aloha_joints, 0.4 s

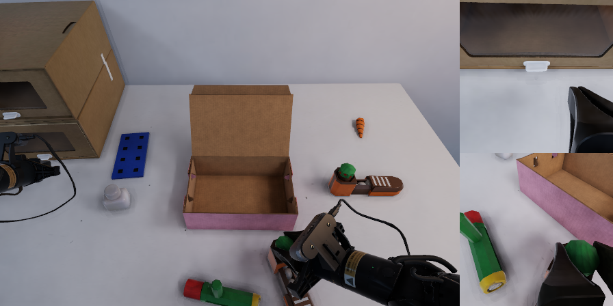R joints 45 73 -17 -5 -20 4, 212 -65 81, 54 60 -59, 75 -66 0, 32. L joints 32 109 -59 90 -24 -68, 429 488 52, 74 3 -68, 4 -100 -1, 0. Camera 10 31 575, 65 1 -76, -1 -100 -1
[0.550, 1.898, -1.033, 1.576, -0.425, -1.180, 0.00, 0.789, 1.270, -0.300, -0.094, -0.350, 0.071, 0.32]

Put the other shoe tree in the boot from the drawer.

[0.550, 1.898, -1.033, 1.576, -0.425, -1.180, 0.00, 0.791, 1.277, -0.281, -0.085, -0.408, 0.066, 0.20]
